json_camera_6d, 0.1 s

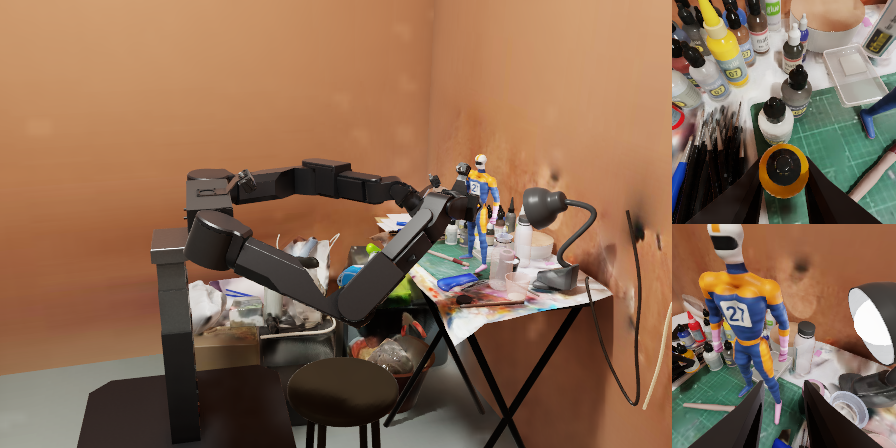R 358 -49 1750, 65 -3 76, 75 22 -63, 30. L 302 -8 2044, 76 58 29, 10 34 -94, 30. Base. Camera 771, 0 -94 -34
{"right": {"position": [0.358, -0.049, 1.750], "rotation": [0.146, -0.975, -0.166, 0.749, 0.219, -0.625], "gripper": 0.030}, "left": {"position": [0.302, -0.008, 2.044], "rotation": [0.641, -0.741, -0.199, 0.100, 0.338, -0.936], "gripper": 0.030}, "base": [0.000, 0.000, 0.000]}

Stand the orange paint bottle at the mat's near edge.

{"right": {"position": [0.358, -0.049, 1.750], "rotation": [0.146, -0.975, -0.166, 0.749, 0.218, -0.625], "gripper": 0.032}, "left": {"position": [0.285, -0.016, 2.026], "rotation": [0.635, -0.751, -0.184, 0.116, 0.327, -0.938], "gripper": 0.018}, "base": [0.000, 0.000, 0.000]}
